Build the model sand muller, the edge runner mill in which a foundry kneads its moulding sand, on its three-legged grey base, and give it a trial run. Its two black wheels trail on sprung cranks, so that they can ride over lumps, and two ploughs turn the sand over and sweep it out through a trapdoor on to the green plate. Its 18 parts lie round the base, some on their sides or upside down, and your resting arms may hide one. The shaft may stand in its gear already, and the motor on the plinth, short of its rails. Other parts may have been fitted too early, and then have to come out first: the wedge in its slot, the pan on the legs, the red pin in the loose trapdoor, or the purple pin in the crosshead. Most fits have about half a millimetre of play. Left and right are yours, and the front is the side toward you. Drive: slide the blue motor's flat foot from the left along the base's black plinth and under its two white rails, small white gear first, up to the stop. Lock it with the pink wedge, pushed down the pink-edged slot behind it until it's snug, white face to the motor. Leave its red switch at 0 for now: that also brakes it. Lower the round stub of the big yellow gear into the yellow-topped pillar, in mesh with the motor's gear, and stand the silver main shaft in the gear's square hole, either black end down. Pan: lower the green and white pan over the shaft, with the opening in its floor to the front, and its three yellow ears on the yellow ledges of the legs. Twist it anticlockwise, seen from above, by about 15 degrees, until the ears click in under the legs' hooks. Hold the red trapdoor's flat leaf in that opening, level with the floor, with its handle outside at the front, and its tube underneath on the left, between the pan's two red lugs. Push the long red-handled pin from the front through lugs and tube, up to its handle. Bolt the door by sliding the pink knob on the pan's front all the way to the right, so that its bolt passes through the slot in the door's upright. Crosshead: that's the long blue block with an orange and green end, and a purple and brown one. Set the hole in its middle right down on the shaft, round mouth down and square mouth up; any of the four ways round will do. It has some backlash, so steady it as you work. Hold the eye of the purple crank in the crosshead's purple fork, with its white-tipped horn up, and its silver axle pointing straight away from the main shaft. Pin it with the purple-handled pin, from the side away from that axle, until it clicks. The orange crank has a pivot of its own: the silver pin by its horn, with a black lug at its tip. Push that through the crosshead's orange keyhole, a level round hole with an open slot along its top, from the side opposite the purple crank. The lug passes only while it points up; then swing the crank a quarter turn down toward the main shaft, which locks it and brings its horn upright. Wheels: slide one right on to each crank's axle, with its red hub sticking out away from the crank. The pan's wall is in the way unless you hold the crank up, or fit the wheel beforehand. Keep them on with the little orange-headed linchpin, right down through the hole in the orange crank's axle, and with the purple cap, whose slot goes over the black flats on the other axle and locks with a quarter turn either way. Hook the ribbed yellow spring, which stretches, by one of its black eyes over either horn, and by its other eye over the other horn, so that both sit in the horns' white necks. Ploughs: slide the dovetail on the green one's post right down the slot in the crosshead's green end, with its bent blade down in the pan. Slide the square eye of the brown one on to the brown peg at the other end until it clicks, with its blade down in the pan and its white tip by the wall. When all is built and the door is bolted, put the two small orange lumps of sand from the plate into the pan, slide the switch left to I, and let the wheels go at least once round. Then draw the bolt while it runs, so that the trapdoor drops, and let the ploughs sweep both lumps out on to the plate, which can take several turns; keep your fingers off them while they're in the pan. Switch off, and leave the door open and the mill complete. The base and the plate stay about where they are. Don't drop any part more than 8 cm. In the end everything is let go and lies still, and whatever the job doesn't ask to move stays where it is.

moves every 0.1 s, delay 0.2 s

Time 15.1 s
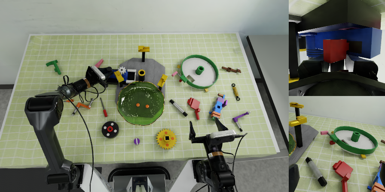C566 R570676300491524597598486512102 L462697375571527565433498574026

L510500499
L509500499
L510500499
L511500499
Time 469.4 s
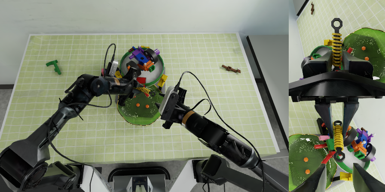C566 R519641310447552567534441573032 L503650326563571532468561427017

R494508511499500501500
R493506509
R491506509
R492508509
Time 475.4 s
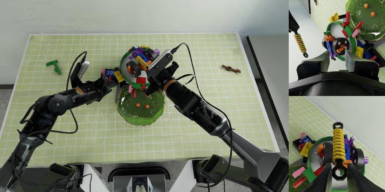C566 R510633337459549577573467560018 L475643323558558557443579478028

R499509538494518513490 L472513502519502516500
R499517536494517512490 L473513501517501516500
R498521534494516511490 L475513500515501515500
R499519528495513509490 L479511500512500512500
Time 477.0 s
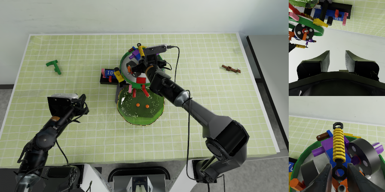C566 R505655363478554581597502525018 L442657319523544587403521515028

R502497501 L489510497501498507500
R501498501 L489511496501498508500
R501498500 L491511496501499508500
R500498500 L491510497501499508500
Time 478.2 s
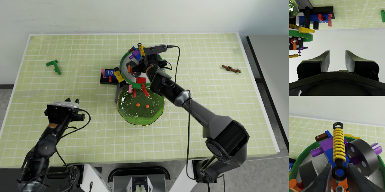C566 R506655364478554581597501525018 L435661316512542590401501513028

L499504500
L499502500
hold
hold
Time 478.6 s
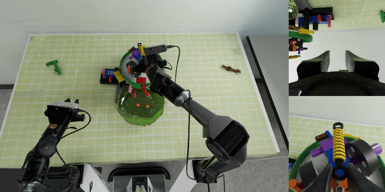C566 R506655364478554581597501525018 L435662316511543590401500513028

R500501500
R500503500
R500506500
R499508499
R499510499500500500490
R499512499
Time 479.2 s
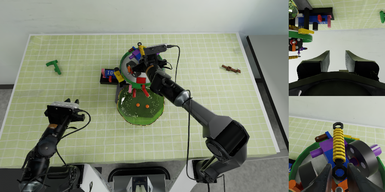C566 R506655364478553582597500526018 L435662316511543590401500512028

R498512499
R498514498500500500490
R498513498
R498512498
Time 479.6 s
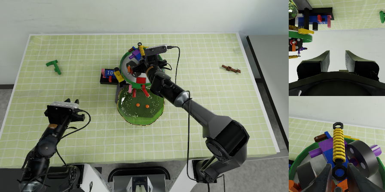C566 R506656364478552583597500526018 L435662316511543590401500512028

R499511498
R499511498
R498511498
R499510498
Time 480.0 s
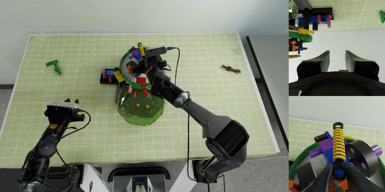C566 R506656364478551583597500526018 L435662316511543590401500512028

R499509498
R499507499
R499505500
hold
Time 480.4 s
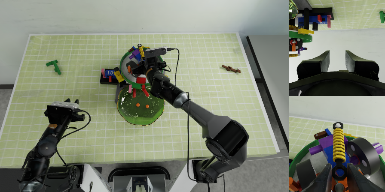C566 R506658364478552583597500526018 L435662316511543590401500512028

hold
hold
R500498499498500499490
R501495499495500498490
R502494498494500497490
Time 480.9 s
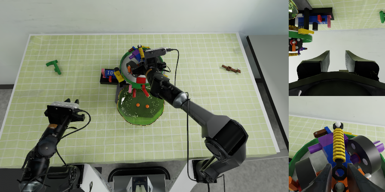C566 R506659364478553582597500525018 L435662316511543590401500512028

R503494498494501497490
R504495496495501497490
R504496495497501498490
R504497493
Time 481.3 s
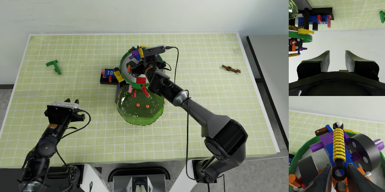C566 R505658363479558579597499526018 L435662316511543590401500512028

R504498492
R506498490498501499490
R506498489
R505498491
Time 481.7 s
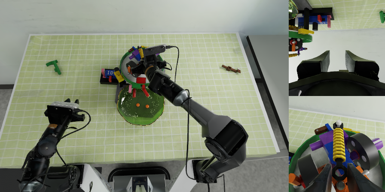C566 R506657362480559578597499526018 L435662316511543590401500512028

R504499493
R504500495
R504500495
R504500495
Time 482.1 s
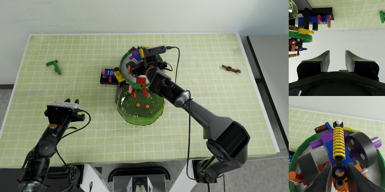C566 R506656361480559578597498526018 L435662316511543590401500512028

R504500495
R503500497
R503500499
R502500499
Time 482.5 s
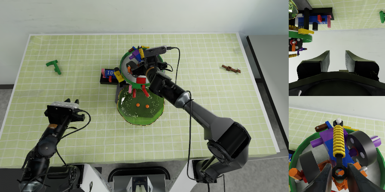C566 R506656360480559578597499526018 L435662316511543590401500512028

R501500500
hold
hold
R501502499
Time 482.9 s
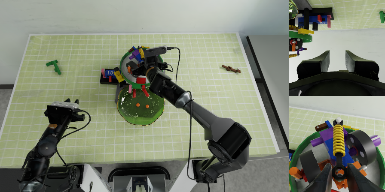C566 R507656359480560578597499526018 L435662316511543590401500512028

R502503497
R502503498
R501503499
R501503500
R501503500
R500503500
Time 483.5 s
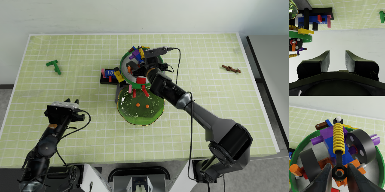C566 R507656359480560578596498526018 L435662316511543590401500512028

R500503500
R500503500
R500503501
R500503501
R501502500
R501502500
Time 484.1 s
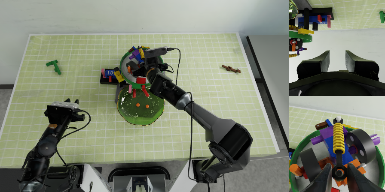C566 R507656358480560578597498526018 L435662316511543590401500512028

R500502500
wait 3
R501502502
R502502504499501500490
R502502503
R502502503
R501501503
R500501503
R500501502
R501501502
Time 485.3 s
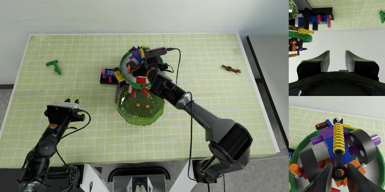C566 R507656359480560578597499526018 L435662316511543590401500512028

hold
hold
hold
hold
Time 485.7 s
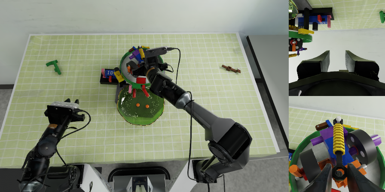C566 R507656359480560578597499525018 L435662316511543590401500512028

R500502500502500499490
R500504500503500500490
R500505500504500501490
R500506499505500501490
R500506499505500501490
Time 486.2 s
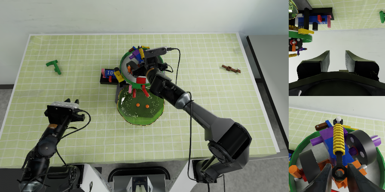C566 R507657359480559579597498525018 L435662316511543590401500512028

R500506499505500501490
R500505498505500501490
R499505498505499501490
R499505497505499501490
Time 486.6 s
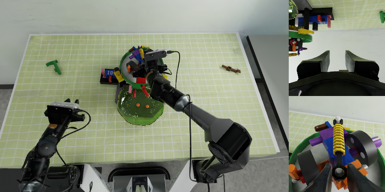C566 R507659360480554582597498525018 L435662316511543590401500512028

R499506497505499501490
R499506499504499501490
R499506500504499501490
R499506500
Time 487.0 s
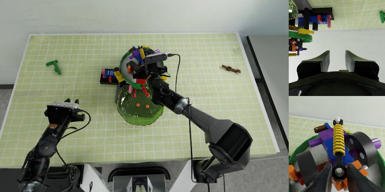C566 R507659360480549585597498524018 L435662316511543590401500512028

R499506500
R499506500
R499506500
R499506500
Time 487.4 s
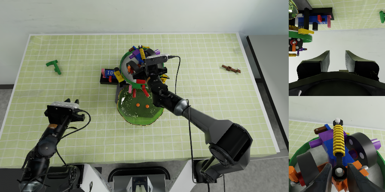C566 R507659360480546586597499523018 L435662316511543590401500512028

R499506500
R500506500
R499506500
R499508500
R500509499499499499490
R499511499
R499512498498500499490
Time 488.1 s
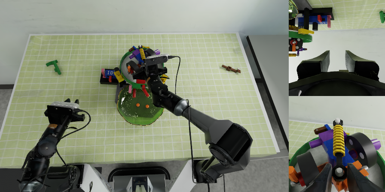C566 R507659360480546587597499523018 L435662316511543590401500512028

R500512498
R500511499
R499511499
R499512498
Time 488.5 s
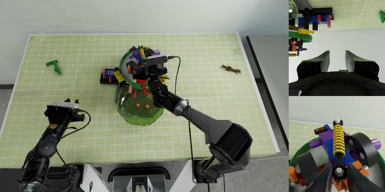C566 R507659360480546587597500523018 L435662316511543590401500512028

R500511499
R500511499
R500512499
R500511499
R500509499496499498490
R500506499495499498490
R500504499493498497490
R500502499493499498490
R500499499493499498490
R500498499493499498490
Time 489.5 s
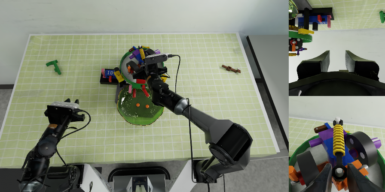C566 R507659360480550584597499524018 L435662316511543590401500512028

R500497499494499498490
R501496499494499498490
R500495498495499498490
R499495497495499498490
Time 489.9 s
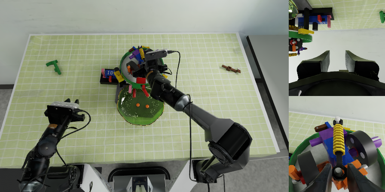C566 R507658360480555581597499525018 L435662316511543590401500512028

R499495497497499499490
R500495497
R499495498
R499495498
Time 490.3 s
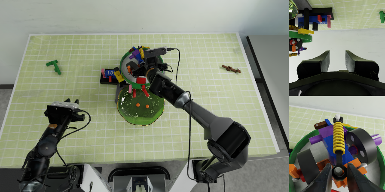C566 R507658360481560578597498525018 L435662316511543590401500512028

R499495498
R499495498
R499495498
R499495498
R499496498
R499496499
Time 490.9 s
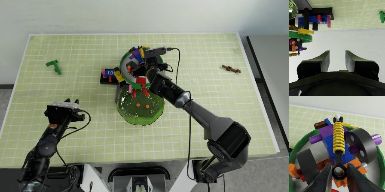C566 R507658360481560577597498526018 L435662316511543590401500512028

R500496499
R500496499
R500497500
R500497500
R501497500
R500497500
R500497500
R500497500
R500498500
R500498500
R500498500
R500498500
R500498500
R499499500502500501490
R499501500503500501490
R499502500504500501490
R499504500505500501490
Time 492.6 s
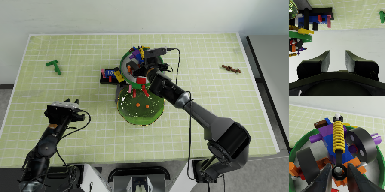C566 R507658359481560577597498525018 L435662316511543590401500512028

R499504501505499501490
R499505502505499501490
R498505502505499501490
R498506502505499501490
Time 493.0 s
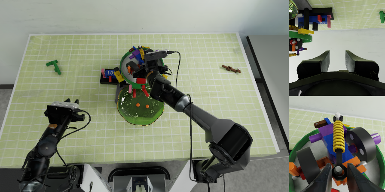C566 R507659358481557580597498524018 L435662316511543590401500512028

R498506503505499500490
R499507505504499500490
R498506504
R497504504
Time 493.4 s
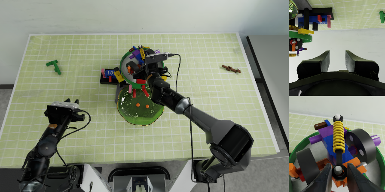C566 R507659359480552583597498524018 L435662316511543590401500512028

R497504503
R498504503
R498504503
R497504503
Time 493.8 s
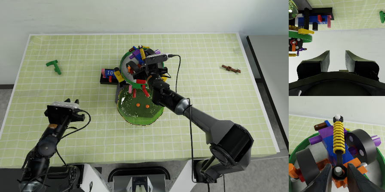C566 R507659359480551584597499524018 L435662316511543590401500512028

R498504503
R499504503
R499504502
R499504502
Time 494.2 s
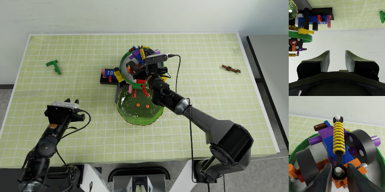C566 R507659359480550584597498524018 L435662316511543590401500512028

R499504501
R500503501
R500503501
R500503501
R500505500
R500507500
R500508500498500499490
R500510499
